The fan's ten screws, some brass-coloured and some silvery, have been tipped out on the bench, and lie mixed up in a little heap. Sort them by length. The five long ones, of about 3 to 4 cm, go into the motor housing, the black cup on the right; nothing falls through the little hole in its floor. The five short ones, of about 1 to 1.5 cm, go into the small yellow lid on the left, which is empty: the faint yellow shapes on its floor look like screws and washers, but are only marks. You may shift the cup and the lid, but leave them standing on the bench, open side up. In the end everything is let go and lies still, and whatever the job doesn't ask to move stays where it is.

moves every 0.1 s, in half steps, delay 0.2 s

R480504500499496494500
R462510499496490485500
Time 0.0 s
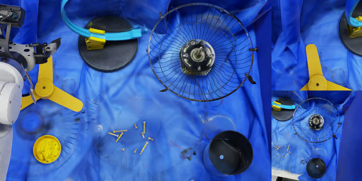C574 R560614295482559579598502521121e630602203 L441705341510561578599501487121e424693219

R444516497493484477500
R434520498493482475500
R450516500494488481500
R450516500494486483500
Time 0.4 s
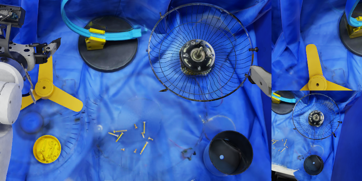C574 R552616295482563576595492529121e626593205 L441705341510561578599501487121e424693219

R437516500493482479500
R448516500494484481500e448444514
R446516499494484481500e448450516
R440518499493482479500
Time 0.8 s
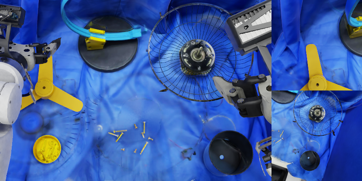C574 R541619294483568571590481540121e617582209 L441705341510561578599501487121e424693219

R446516497494484481500
R448522498494484483493
R438528496492480481493
R448526496492484483495
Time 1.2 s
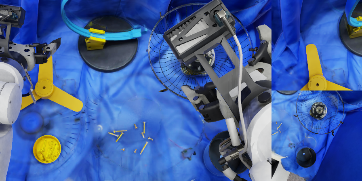C574 R530622294484573566581471551120e606573213 L441705341510561578599501487121e424693219

R452530496492484483489
R444536495492478481490
R454534496494482483493
R458540497492482485489
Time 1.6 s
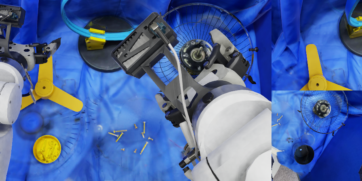C574 R519628293485578560570465563108e596568219 L441705341510561578599501487121e424693219

R454550494490478483491
R463544493492482485494
R468548494494482485489
R468558494494478483490
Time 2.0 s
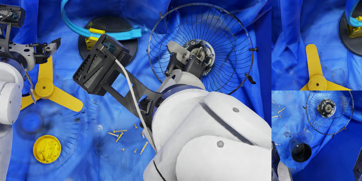C574 R511636292487583554556461573096e587566225 L441705341510561578599501487121e424693219

R475554493492480487494
R481556494492480487490
R483564494492476485490
R487558492492482487494
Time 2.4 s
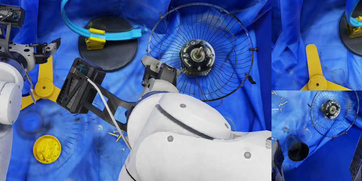C574 R505646291488587549540460582085e580566231 L441705341510561578599501487121e424693219

R495560491492482487489
R495568491492476485490
R499562492492480487494
R503562490491480489490
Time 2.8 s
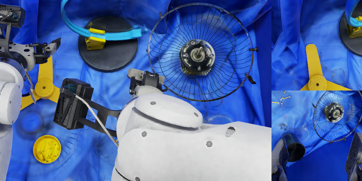C574 R503657290489590543523461589072e575567237 L441705341510561578599501487121e424693219

R505570491490476487490
R507562489489480489493
R505560491491480489489
R505568491491476489491
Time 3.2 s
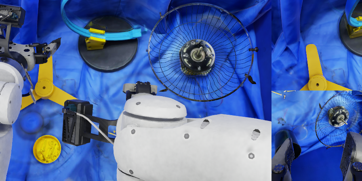C574 R503668288491593537507464593061e571570242 L441705341510561578599501487121e424693219

R507562489491480489494
R507562489489480491489
R505570491489474491490
R507560493491480491494
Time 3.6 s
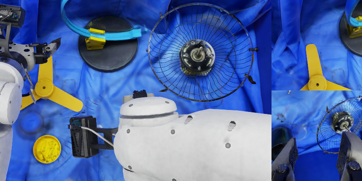C574 R504681287493595529488470595049e567574248 L441705341510561578599501487121e424693219

R507560491491480491490
R505568491489474491491
R507560489491480491494
R505560491491480493486
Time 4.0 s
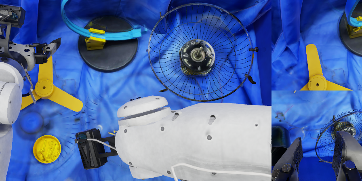C574 R505693286494597523470477593036e563578253 L441705341510561578599501487121e424693219

R505568491489474493487
R507560491491480493491
R507558491491480495500
R505568491489474495500
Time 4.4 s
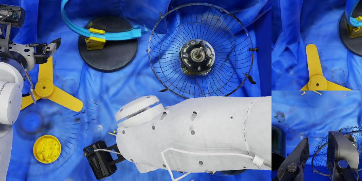C574 R506705284496599516454484588021e559585259 L441705341510561578599501487121e424693219

R507560491489480493500
R505560489489478495500
R505568491488474497500
R507560489491480495500
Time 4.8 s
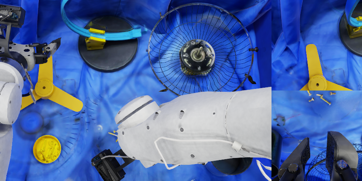C574 R507716283498600509440492580020e555592264 L441705341510561578599501487121e424693219

R505560489491480495500
R505562491490476497500
R507560489490478497500e501556524
R505548491494488497500e506548519
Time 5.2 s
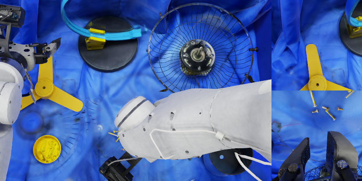C574 R507728282500600502427498568020e553601269 L441705341510561578599501487121e424693219

R501538492
R503530494
R504526497
R502522496498498500500
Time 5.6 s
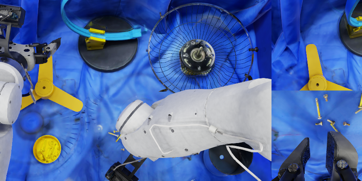C574 R508737281501600499422501563020e552609272 L441705341510561578599501487121e424693219

R500518496
R502516496
R502516496e505518507
R502516496e507520507
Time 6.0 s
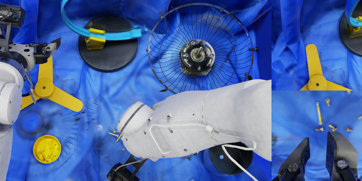C574 R509741280501600499422502562020e552612273 L441705341510561578599501487121e424693219

R500512496
R498506498
hold
hold
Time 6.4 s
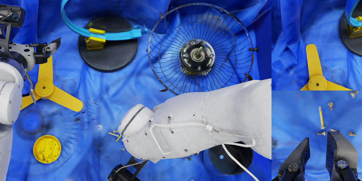C574 R509743280501600498422502562020e553615273 L441705341510561578599501487121e424693219

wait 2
R500506500
R500512502
R500516502
R500516502
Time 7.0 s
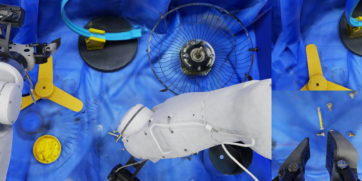C574 R509744280501600498422502562020e552616274 L441705341510561578599501487121e424693219

R502516500
R502514502
R500512500
R500512500
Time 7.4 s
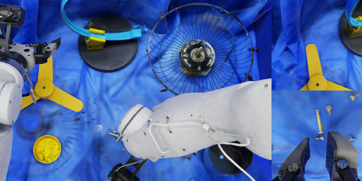C574 R509747281501600498422502562020e552618274 L441705341510561578599501487121e424693219

R500514500
R502516502
R500516502
R502516500
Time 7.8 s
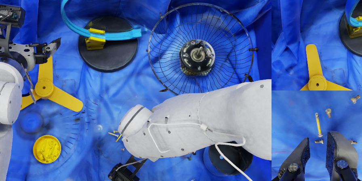C574 R509749281501600498422502562020e551620274 L441705341510561578599501487121e424693219

R500516500
R502512500
R500512500
R500514500
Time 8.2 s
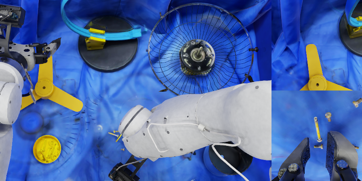C574 R509752282501600498422502562020e551622274 L441705341510561578599501487121e424693219

R500510498e486502498
R500508498e488500497
R502506502
R501506504
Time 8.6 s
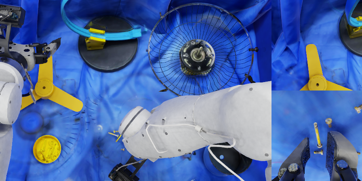C574 R509754281501600498422502562020e549624274 L441705341510561578599501487121e424693219

R502510498
R500510498
R500500500
hold
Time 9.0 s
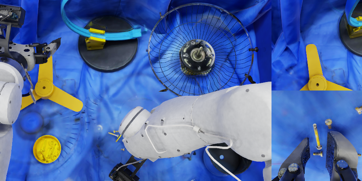C574 R509755282501600498422502562020e549624274 L441705341510561578599501487121e424693219

hold
R500496500
R502494498
R502496500
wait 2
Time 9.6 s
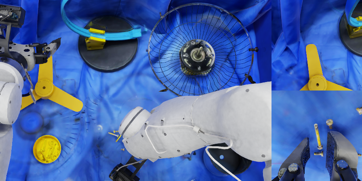C574 R509755281501600498421502562020e549624274 L441705341510561578599501487121e424693219

hold
R500500502
R500502502
R500502502500500500481
R500502500500500500481
R500502498500500500491
R502502496
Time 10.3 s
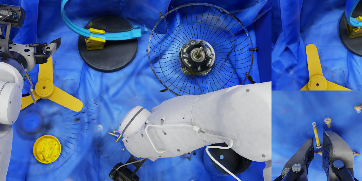C574 R509755282501600498422502562007e549624274 L441705341510561578599501487121e424693219

R502502496
R500502496
R500486496
R502470496
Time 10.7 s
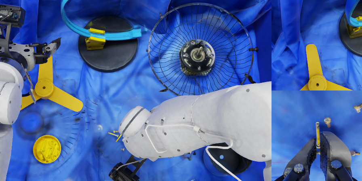C574 R509755282501600499422502562004e549623274 L441705341510561578599501487121e424693219

R500442500
R500422502
R506398503500516500497
R514386504502530500497
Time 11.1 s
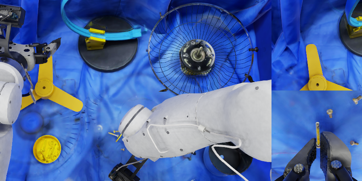C574 R509747281501600498422502562004e551617273 L441705341510561578599501487121e424693219

R526382503502534500497
R536386499502534500497
R526430501502520500497
R508476503
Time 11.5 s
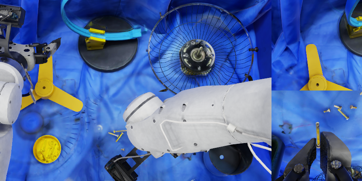C574 R513725280501600497437503577004e558601270 L441705341510561578599501487121e424693219

hold
hold
hold
hold
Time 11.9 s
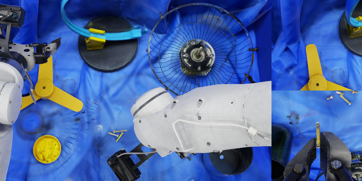C574 R515720281501600498441502580004e562595267 L441705341510561578599501487121e424693219

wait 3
R512504500e500496498
R548514500504502497497e499484492
R595522500507504491497e498472484
R634524491506504487497e495462475
R655516485506504487497e496458469
R658504475503506488497e496456467
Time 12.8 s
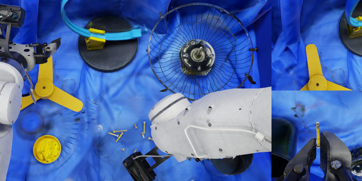C574 R527723280503600501442501582004e562591264 L441705341510561578599501487121e424693219

R641492469501508492497e496460467
R611486469501508494500e496466471
R569488478500506496500e496480481
R530494490e499492492
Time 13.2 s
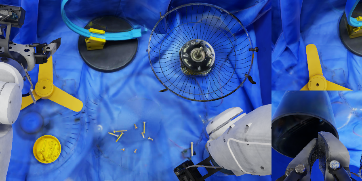C574 R552724276508600503445502584000e561584259 L441705341510561578599501487121e424693219

R508498499
hold
hold
hold
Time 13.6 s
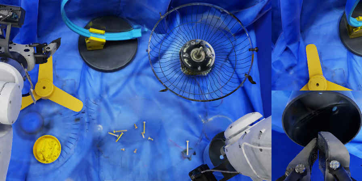C574 R561722273509600503448502585000e561581257 L441705341510561578599501487121e424693219

hold
R495500505500494502514
R489500511498488504509
R477498519496480503521
R469498526495474505514
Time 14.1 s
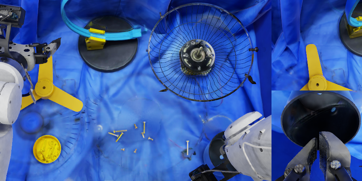C574 R560722274508600503445502583006e561582257 L441705341510561578599501487121e424693219

R462500530495468507516
R462502530493468507509
R467526524495474505505
R475548519497480506500
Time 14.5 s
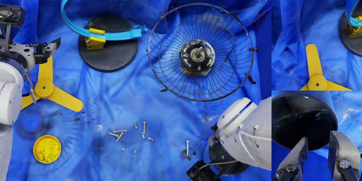C574 R554722279504600500429503571027e560583258 L441705341510561578599501487121e424693219

R488560502496488503500
R496562498
R501540494498500500471
R501516494498500500471
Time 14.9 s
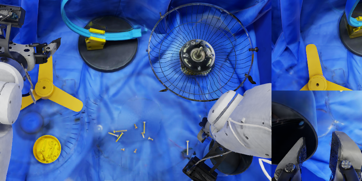C574 R550730283501600499421501562030e559589263 L441705341510561578599501487121e424693219

R500502500500500500483
hold
hold
hold
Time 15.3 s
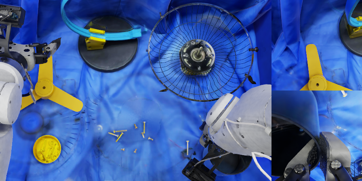C574 R550733282501600498421502562003e558593265 L441705341510561578599501487121e424693219

R498496500
R498492500
R511494491
R525498481
R533500476
R535502474
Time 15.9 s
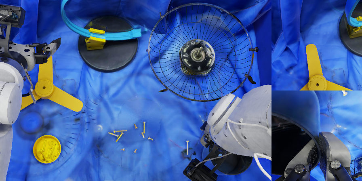C574 R551732282501600499421501561002e559592264 L441705341510561578599501487121e424693219

R520506482
R509508491
R500508496500500500518
R501506494498500500518
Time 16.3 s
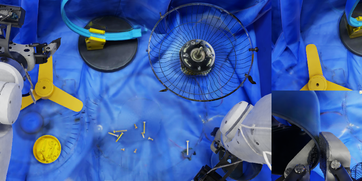C574 R556732278501600499421501562002e561591264 L441705341510561578599501487121e424693219

R500504496498500500514
hold
hold
hold
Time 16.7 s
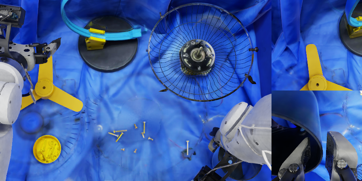C574 R556733278501600498421502562019e561591264 L441705341510561578599501487121e424693219

hold
R500484498
R500466498
R494448503502492500500
R485444506502484500500
R479462507502484500500
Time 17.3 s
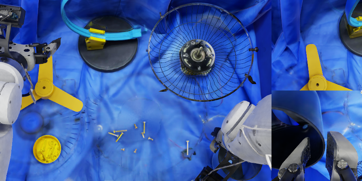C574 R556729277501600497421503561019e561588262 L441705341510561578599501487121e424693219

R479484507502488500500
R481496504500490500500
R483496504500492500500
R483496504500492500500
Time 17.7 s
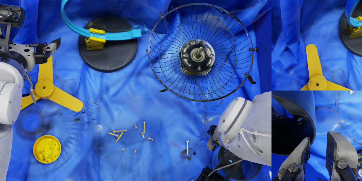C574 R553723278501600498415502553019e559583258 L441705341510561578599501487121e424693219

R483496504500492500500
R483496506502492500500
R487496504
R494498503
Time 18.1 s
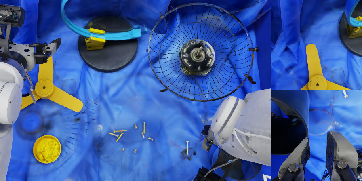C574 R550723279502600498413503549019e558583258 L441705341510561578599501487121e424693219

R498498504
R498498502
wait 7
R479506505500494500500
R461512509500486500500
R450532510498480500500
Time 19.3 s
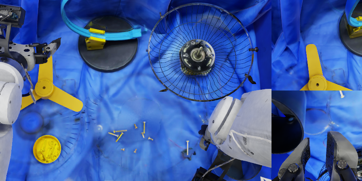C574 R549722279502600499412502547019e557583258 L441705341510561578599501487121e424693219

R453550506498476500500
R466546502498482500500e500546534
R482552498498492500500e516550536
R492558499
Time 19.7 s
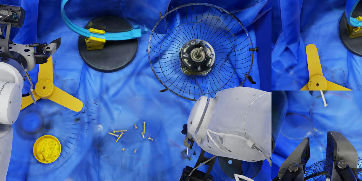C574 R540728282502600499406502534019e551589262 L441705341510561578599501487121e424693219

R497558494498498502500
R500546496
R502536496
R502530498e516532516
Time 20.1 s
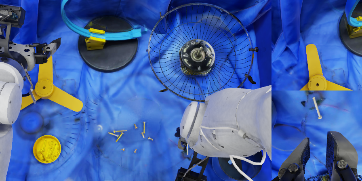C574 R538738282501600499405502532019e553598267 L441705341510561578599501487121e424693219

R502526498e520528515
R500522496
R500518498
R500516498
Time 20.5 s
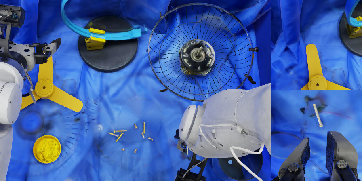C574 R538744282502600499405502531019e554604270 L441705341510561578599501487121e424693219

R502516500
R502518498
R502514498
R502508498e511510505
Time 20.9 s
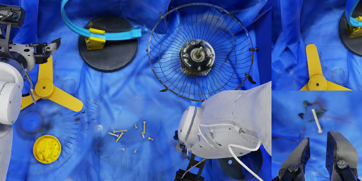C574 R538747282501600499405502532019e554606271 L441705341510561578599501487121e424693219

Re512506503
hold
hold
hold
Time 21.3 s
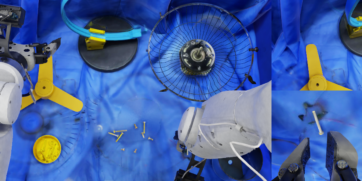C574 R538748282501600499405502531019e555608272 L441705341510561578599501487121e424693219

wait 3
R500504498500494500500
R499508496500490500500
R499512494500488500500
R501514494500486500500
R501514494500486500500
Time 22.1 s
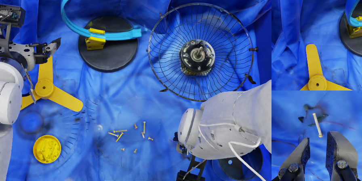C574 R538749281501600499404502527019e555609272 L441705341510561578599501487121e424693219

R500514496498490498500
R500516496498494498500e507516505
R500514498500496500500e511516505
R498514498
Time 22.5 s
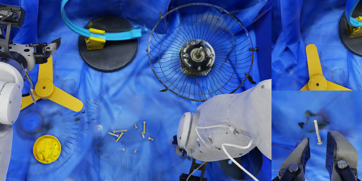C574 R538752281502600499402502519019e553611273 L441705341510561578599501487121e424693219

R498514500
R500510500
R502506500
R502506500
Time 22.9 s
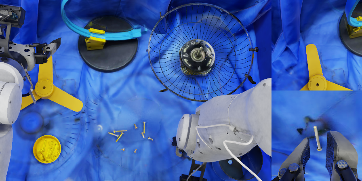C574 R537754280502600499402502518019e555614274 L441705341510561578599501487121e424693219

R500508500
R500508500
R500500500
hold
